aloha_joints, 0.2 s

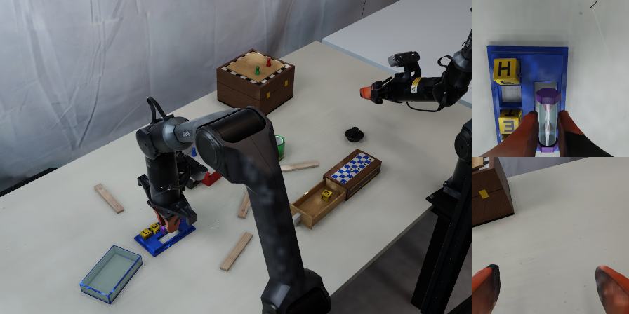R joints -30 94 -15 -31 -49 23, 322 -388 106, 89 -8 -45, -19 -96 -20, 71. L joints 3 117 -75 -2 54 86, 369 259 47, 0 -1 -100, -100 0 0, 13. Camera -301 715 870, 56 -54 -63, -70 -72 0
[0.046, 2.039, -1.300, -0.038, 0.944, 1.503, 0.13, -0.526, 1.642, -0.256, -0.535, -0.852, 0.398, 0.71]

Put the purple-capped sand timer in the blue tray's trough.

[0.049, 2.035, -1.293, -0.027, 0.936, 1.499, 0.00, -0.526, 1.642, -0.256, -0.535, -0.852, 0.398, 0.71]
